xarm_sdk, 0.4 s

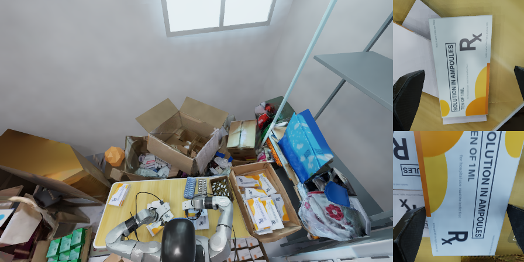R 239 -53 49, -3 7 -100, 100 1 -3, 75. L 207 162 77, 20 -20 -96, -81 -58 -4, 81. Camera -49 -63 1125, 67 -3 -74, -7 -100 -3
right.set_servo_cartesian([238.9, -53.5, 48.8, -178.3, -4.0, 90.7])
right.set_gripper_position(779)
left.set_servo_cartesian([206.8, 162.5, 76.8, -177.4, -16.1, -55.1])
left.set_gripper_position(833)

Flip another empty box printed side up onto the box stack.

right.set_servo_cartesian([245.4, -57.7, 43.8, -179.5, -0.3, 89.6])
right.set_gripper_position(672)
left.set_servo_cartesian([210.3, 165.1, 74.3, -176.6, -12.8, -53.6])
left.set_gripper_position(850)
